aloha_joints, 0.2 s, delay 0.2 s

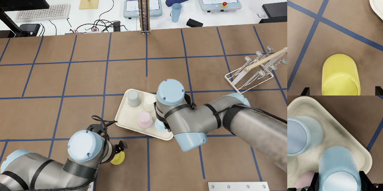R joints 113 -83 123 -131 -90 85, 370 -79 90, 1 0 -100, -89 -45 0, 61. L joints -109 -75 -144 -51 90 -46, 231 146 87, 0 0 -100, 45 -89 0, 87. Camera 181 -22 795, 42 4 -91, -2 -100 -5
[-1.908, -1.309, -2.518, -0.887, 1.562, -0.811, 1.00, 1.964, -1.449, 2.154, -2.289, -1.573, 1.488, 0.70]

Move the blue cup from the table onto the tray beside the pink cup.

[-1.909, -1.370, -2.551, -0.796, 1.563, -0.812, 0.95, 1.964, -1.413, 2.176, -2.343, -1.573, 1.487, 0.31]
